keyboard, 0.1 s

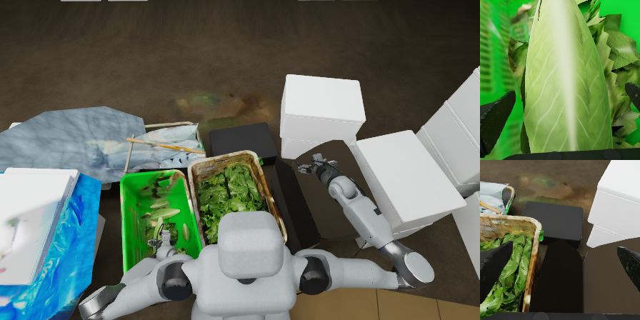R 343 1111 706, -24 57 78, 95 -2 31, 100. L -421 1530 430, -35 81 46, 93 34 11, 100. Camera 1762, 1 85 53, 100 -2 0

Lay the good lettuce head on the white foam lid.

L> x5
